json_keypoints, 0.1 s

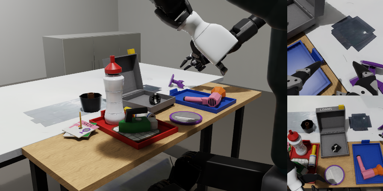R 546 -236 111, 46 60 -65, 81 -59 2, 51, tips 21 61 204, 18 130 202, 3 69 135, -20 76 137, -43 84 138. L 229 60 198, 24 -63 -74, -95 1 -32, 59, tips 5 75 186, 9 154 181, 20 97 133, 42 104 129, 65 111 125. Camera -164 746 349, 67 -68 -29, -72 -70 0
{"right": {"points": [491.4, -308.6, 189.4, 517.7, -215.3, 110.3, 575.2, -257.2, 111.9], "thumb": [21.1, 61.2, 204.3], "index": [17.7, 130.1, 202.4], "middle": [3.3, 68.6, 134.6], "ring": [-20.2, 76.2, 136.6], "little": [-43.2, 84.0, 137.8]}, "left": {"points": [200.2, 135.1, 286.9, 191.6, 60.1, 185.6, 266.7, 59.0, 211.0], "thumb": [4.5, 74.9, 186.4], "index": [8.8, 154.0, 181.1], "middle": [19.6, 96.9, 132.6], "ring": [41.9, 103.9, 129.1], "little": [64.7, 110.6, 125.2]}}

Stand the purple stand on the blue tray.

{"right": {"points": [502.0, -330.6, 172.2, 534.5, -239.1, 91.6, 592.0, -291.1, 93.2], "thumb": [21.1, 61.5, 204.3], "index": [17.7, 129.8, 202.4], "little": [-43.2, 84.1, 137.7]}, "left": {"points": [200.3, 135.2, 286.9, 190.3, 60.2, 185.1, 268.1, 59.0, 211.5], "thumb": [4.7, 75.6, 186.4], "index": [8.8, 153.7, 181.1], "little": [64.7, 110.6, 125.1]}}
